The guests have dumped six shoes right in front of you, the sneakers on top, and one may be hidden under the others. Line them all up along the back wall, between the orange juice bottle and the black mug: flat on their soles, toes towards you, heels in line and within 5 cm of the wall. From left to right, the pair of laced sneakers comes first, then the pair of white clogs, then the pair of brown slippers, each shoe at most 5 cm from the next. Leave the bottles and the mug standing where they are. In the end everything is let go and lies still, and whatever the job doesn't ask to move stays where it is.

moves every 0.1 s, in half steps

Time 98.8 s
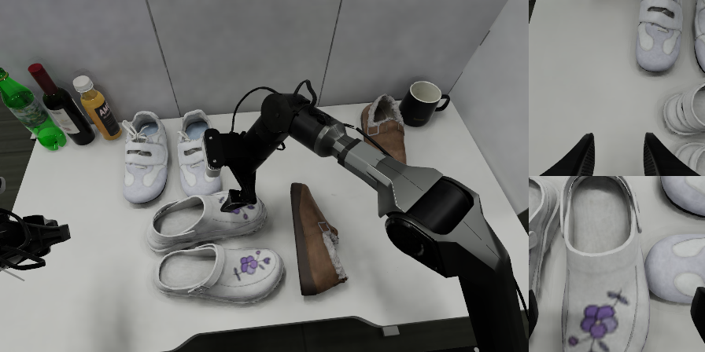C557 R477643335447584490478498598101 L416615301490582557598499518032

R485502485498494504500 L505506486
R487500487498494504500 L505506488506500498500
R489498487 L507506489
R491500487 L507508489
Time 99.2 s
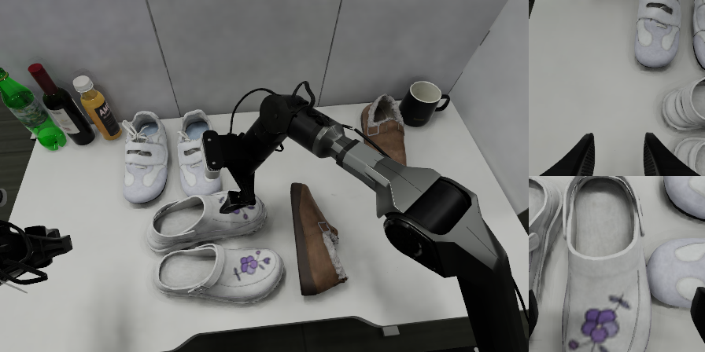C557 R476643335447584489476498597101 L417616298491581558598499517032

R491500487 L507508491
R491498487 L502504494
R493498491
R495498494
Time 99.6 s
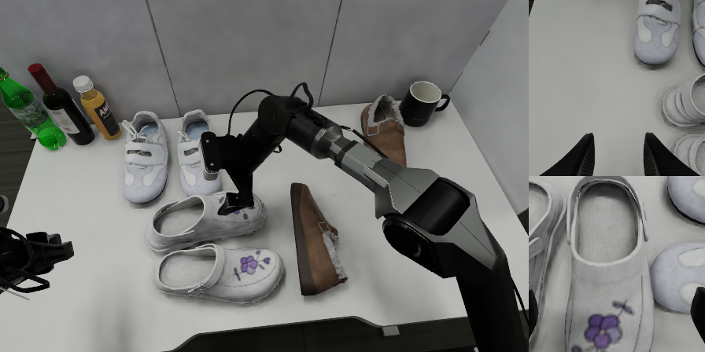C557 R475643333446583487476499597101 L417617297490580559598499517032

hold
hold
hold
hold
